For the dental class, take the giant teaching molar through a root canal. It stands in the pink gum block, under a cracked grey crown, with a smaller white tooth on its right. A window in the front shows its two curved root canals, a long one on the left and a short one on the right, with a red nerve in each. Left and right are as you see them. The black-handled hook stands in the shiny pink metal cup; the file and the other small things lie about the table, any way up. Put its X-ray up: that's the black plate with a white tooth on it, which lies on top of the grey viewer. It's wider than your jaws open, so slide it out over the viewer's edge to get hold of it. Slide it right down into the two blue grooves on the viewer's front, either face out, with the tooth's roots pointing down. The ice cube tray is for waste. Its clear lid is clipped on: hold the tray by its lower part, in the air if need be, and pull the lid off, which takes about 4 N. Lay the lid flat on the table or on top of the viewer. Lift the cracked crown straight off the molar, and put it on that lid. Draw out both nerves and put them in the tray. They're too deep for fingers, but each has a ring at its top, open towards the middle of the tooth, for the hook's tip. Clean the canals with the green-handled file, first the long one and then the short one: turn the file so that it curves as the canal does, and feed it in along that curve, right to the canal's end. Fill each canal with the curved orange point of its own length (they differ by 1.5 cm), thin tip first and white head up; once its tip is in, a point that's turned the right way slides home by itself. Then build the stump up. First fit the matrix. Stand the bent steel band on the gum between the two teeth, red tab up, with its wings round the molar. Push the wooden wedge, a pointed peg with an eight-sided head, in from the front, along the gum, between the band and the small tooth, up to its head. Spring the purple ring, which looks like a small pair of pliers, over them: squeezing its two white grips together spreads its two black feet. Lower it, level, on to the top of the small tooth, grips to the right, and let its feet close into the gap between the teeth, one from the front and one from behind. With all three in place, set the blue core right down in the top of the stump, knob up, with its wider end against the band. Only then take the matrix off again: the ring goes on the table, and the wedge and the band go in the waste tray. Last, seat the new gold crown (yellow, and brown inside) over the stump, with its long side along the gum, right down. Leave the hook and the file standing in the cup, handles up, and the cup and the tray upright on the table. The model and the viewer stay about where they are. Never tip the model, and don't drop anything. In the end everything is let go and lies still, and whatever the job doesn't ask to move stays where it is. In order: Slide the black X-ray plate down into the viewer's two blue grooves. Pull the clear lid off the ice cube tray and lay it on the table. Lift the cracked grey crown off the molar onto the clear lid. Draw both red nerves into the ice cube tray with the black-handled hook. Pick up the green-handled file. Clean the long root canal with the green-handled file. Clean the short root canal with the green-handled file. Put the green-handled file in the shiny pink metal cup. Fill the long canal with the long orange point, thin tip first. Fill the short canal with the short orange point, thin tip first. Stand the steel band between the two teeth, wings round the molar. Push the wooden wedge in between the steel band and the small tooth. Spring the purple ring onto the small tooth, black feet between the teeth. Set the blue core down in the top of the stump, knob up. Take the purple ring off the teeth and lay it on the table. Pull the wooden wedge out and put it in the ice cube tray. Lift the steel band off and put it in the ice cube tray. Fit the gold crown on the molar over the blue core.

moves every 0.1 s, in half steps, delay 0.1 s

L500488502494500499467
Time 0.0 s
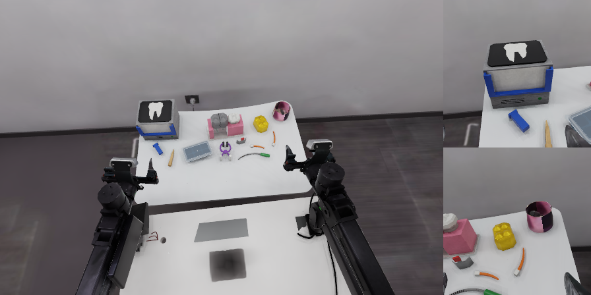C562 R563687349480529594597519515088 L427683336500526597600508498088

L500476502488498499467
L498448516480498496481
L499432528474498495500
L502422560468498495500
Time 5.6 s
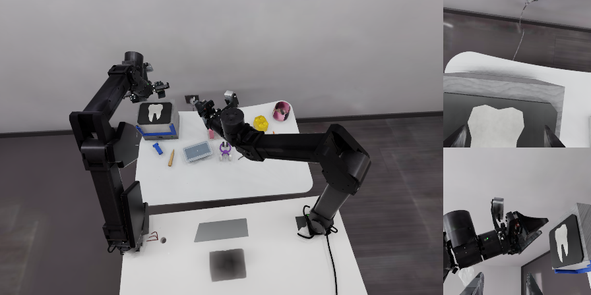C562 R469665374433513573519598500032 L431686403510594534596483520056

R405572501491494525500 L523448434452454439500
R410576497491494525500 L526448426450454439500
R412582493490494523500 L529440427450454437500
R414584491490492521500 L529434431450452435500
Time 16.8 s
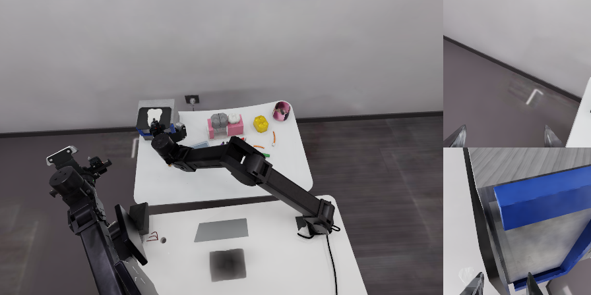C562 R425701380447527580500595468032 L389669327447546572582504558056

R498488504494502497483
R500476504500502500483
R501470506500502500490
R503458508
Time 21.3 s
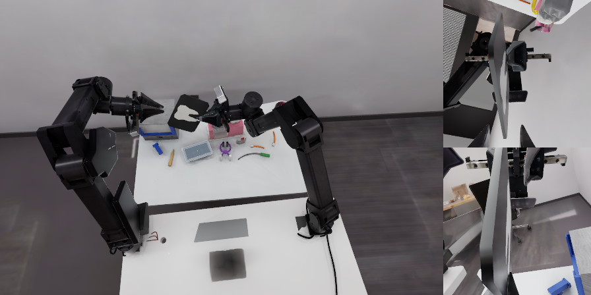C562 R474677371403492476475532592004 L448660372593534512477529593021

L503494494496500496500
L502496496
hold
hold
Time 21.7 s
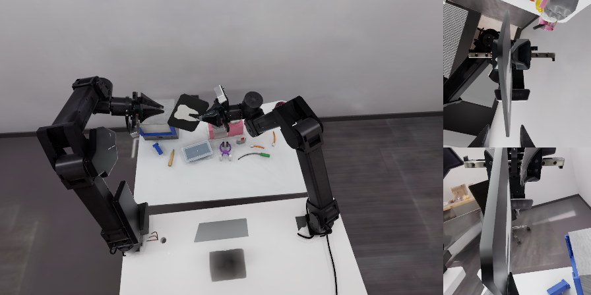C562 R474676371403492477475531592004 L449660371594532512478530593021

hold
L514504501
L526508505
L541508508500498502500
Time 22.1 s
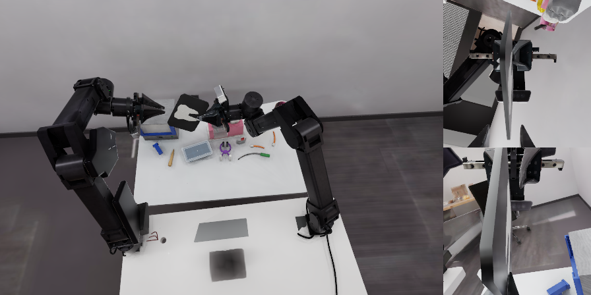C562 R474676371403492477475531592004 L451661371594532511479531593021

L549508511
L541508510
L529510511
L519510508
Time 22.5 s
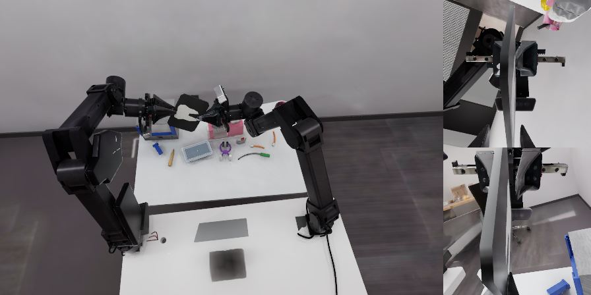C562 R474677371403492477475531592004 L459662372594532511478532592021

L518508506502500504500
L508504505
L500502504
L495502506500498504479
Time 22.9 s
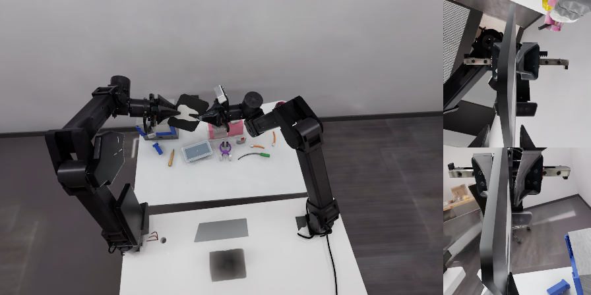C562 R474677371403492477475531592004 L462663372594532511479531593021

L495502506500498504479
L498504504500498502491
hold
hold
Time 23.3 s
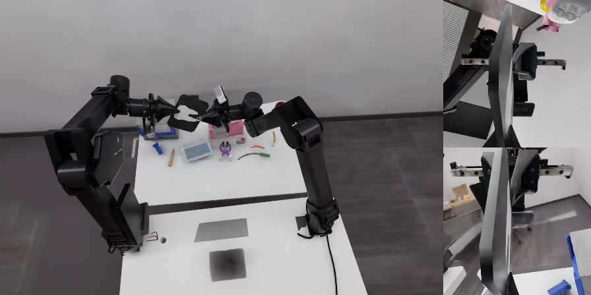C562 R473677371403492476475531592004 L461663372594533511478531592004

hold
hold
hold
hold
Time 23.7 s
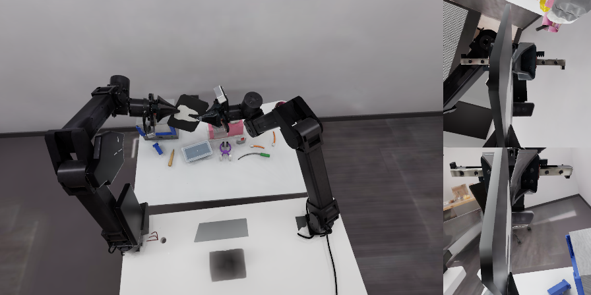C562 R473677371403492476475531592004 L461663373594533512478531592004

hold
R500500500500500500514
R500500500500500500512
R500500500500500500509
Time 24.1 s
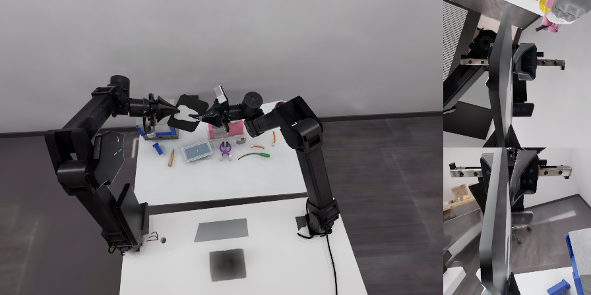C562 R474677372403492478476531592014 L461664373594533512477531592004

R498502496
R498502496
R499502494
R501502494
R503502494
R514504497500496498500
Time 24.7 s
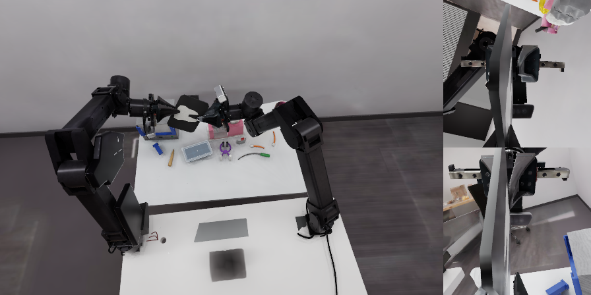C562 R474677372403492477476532592015 L461664373594533512477531592004

R524504500
R547502509 L500498500
R565500515506500501500 L498500500502502502497
R581508516508506497500 L494504499502502504497
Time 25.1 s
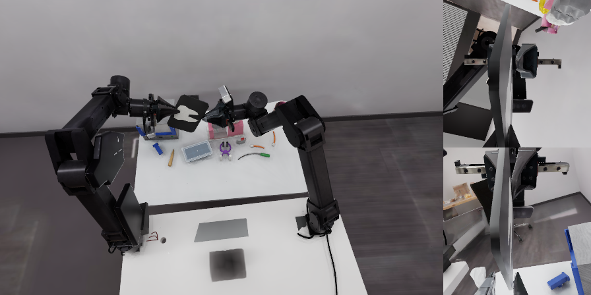C562 R481678373403493476475531592015 L461663373594533511478531592004

R589516519507514493500 L490510501501502508497
R601526514513526487500 L478518504500506520497
R612536509520536484500 L467522507503508530497
R620546504526538481500 L451530505506516545497
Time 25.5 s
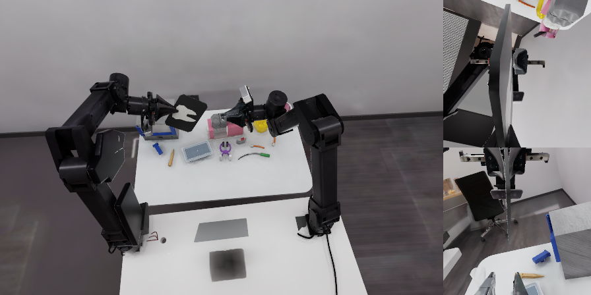C562 R501682375400501490491527596015 L458664374590542509478527594004

R623552500528538479500 L439534506507520553497
R621550496526536479500 L427542507507526567497
R617548498526534479500 L419546508507530575497
R599536498524528482500 L414546511508530577497
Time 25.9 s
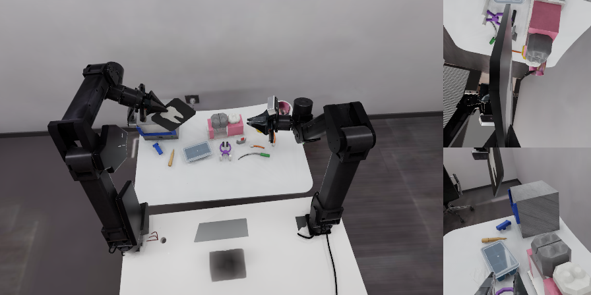C562 R525690376402513517518512598015 L446669377569572502483514598004

R581528498522522486500 L414544513509528575497
R555518497515514491500 L426536515508522565497
R538512498509510495500 L434530513507518555497
R516504498 L453520507504510537497
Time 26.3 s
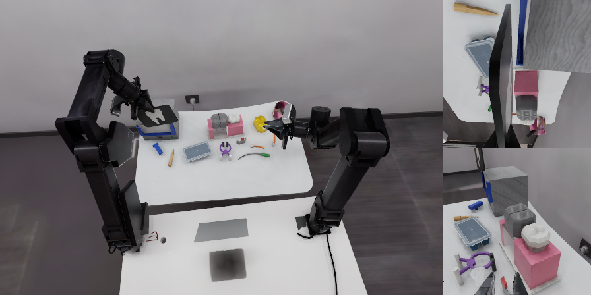C562 R537694376406517530530501595015 L435675381537593499494503600004

R502500498 L468512503502506524497
L482506502501504514497
L488504501499502508497
L488506499497502506497
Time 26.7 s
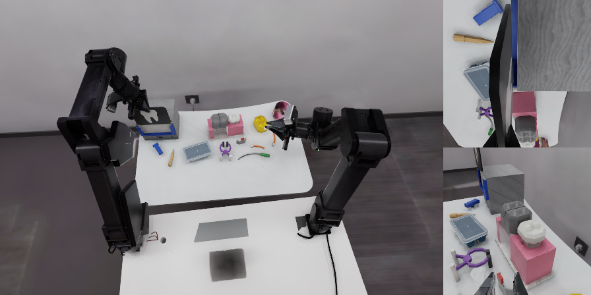C562 R538694376406518530531500595015 L432676382530596500496501600004

L488506497497502506497
L490506497497500506497
L490504497499500506497
L492504497
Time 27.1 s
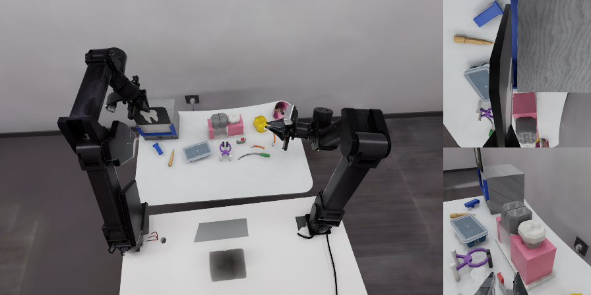C562 R537694376406518530531500595015 L431677381528596499497502600004

L494502499
L496498502
hold
hold
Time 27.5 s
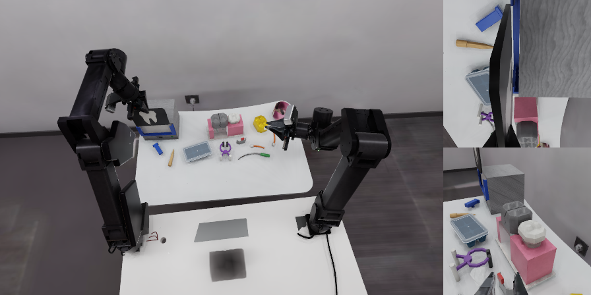C562 R537694376406518530531500595015 L431677381527596499497502600004

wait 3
L500506502
L500516504
L500520504
L500518502
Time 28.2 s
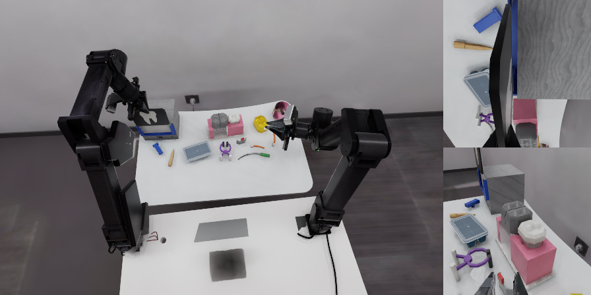C562 R537694376406518530531500595015 L431679382527596499497502600004

L500516500
L500512500
L500506500
hold
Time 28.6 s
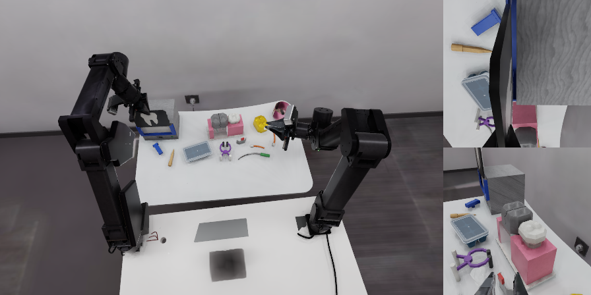C562 R537694376406518530531500595015 L431681382527596499497502600004

hold
L500502500496500500497
L499502508
L501506512498500500497
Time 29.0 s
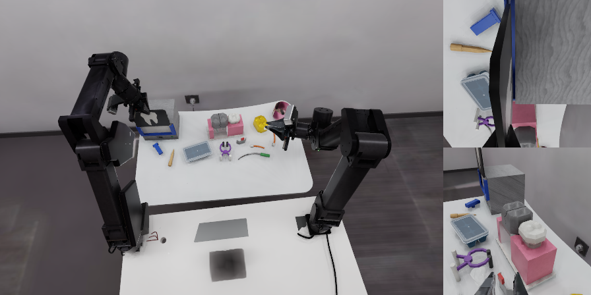C562 R537694376406518530531500595015 L430680383527596499497501600004

L499510506
L500510504502500500497
L500516504
L500518504
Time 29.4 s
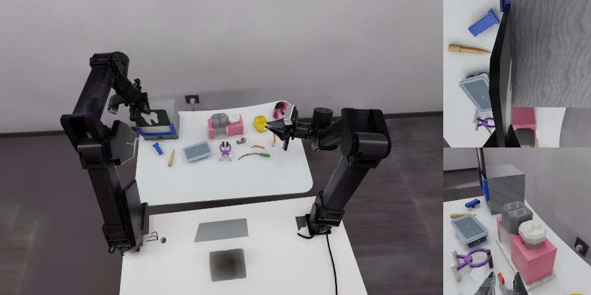C562 R537694376406518530531500595015 L430683383527596499497502600004

L501524506
L499530506
L499538506
L500540504
